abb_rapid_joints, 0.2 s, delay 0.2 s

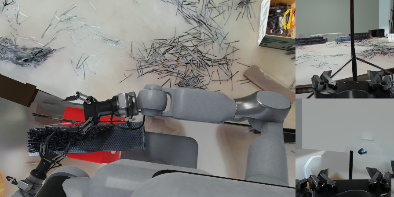R joints -5 73 -57 110 49 -6 -16, 188 334 407, -28 96 -6, 95 28 10, 87. L joints 115 -75 -70 -75 -48 -42 74, 122 451 117, 94 -31 -13, -32 -95 -6, 85. Camera 134 22 1039, 22 7 -97, 13 -99 -4
T_ROB_R: MoveAbsJ [-5.4,73.1,-56.6,109.8,48.8,-5.8,-15.9], vmax, fine, tool0;
T_ROB_R: g_MoveTo 87.2;
T_ROB_L: MoveAbsJ [114.8,-75.3,-69.9,-74.7,-47.7,-42.0,74.4], vmax, fine, tool0;
T_ROB_L: g_MoveTo 84.9;

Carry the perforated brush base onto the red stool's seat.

T_ROB_R: MoveAbsJ [-5.9,72.7,-55.6,110.4,48.4,-6.5,-16.4], vmax, fine, tool0;
T_ROB_R: g_MoveTo 87.6;
T_ROB_L: MoveAbsJ [115.5,-75.1,-70.5,-75.1,-48.4,-42.0,74.8], vmax, fine, tool0;
T_ROB_L: g_MoveTo 87.4;
